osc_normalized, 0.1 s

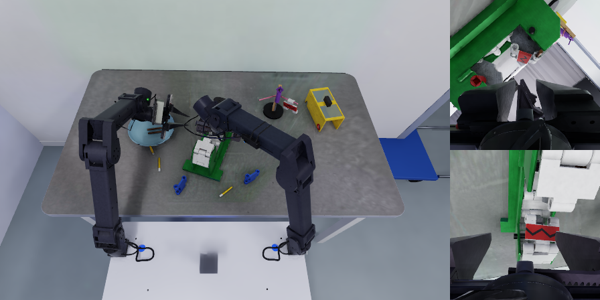R 382 -41 158, 45 -4 -89, 23 97 7, 83. L 438 91 152, -3 -96 -27, 71 -21 67, 27. Camera -166 -34 928, 52 -2 -85, -1 -100 2

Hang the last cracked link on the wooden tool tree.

[0.029, 0.040, -0.025, -0.003, 0.023, -0.022, -0.90, 0.033, -0.046, -0.008, -0.019, -0.033, -0.028, 0.36]
